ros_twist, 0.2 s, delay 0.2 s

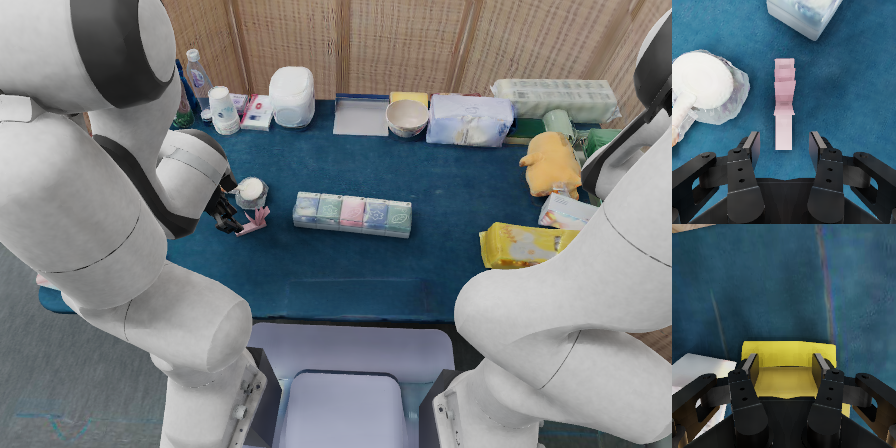R 352 -541 35, 0 1 -100, -100 7 0, 50. L 335 300 60, 18 -29 -94, -85 -53 0, 45. Camera -200 -14 854, 57 8 -82, 12 -99 -1

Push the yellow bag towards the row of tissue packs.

right_twist: {linear: {x: -0.002, y: 0.126, z: 0.001}, angular: {x: -0.02, y: 0.01, z: -0.21}}
right_gripper: {position: 0.050}
left_twist: {linear: {x: 0.000, y: 0.000, z: 0.000}, angular: {x: 0.00, y: 0.00, z: 0.00}}
left_gripper: {position: 0.045}
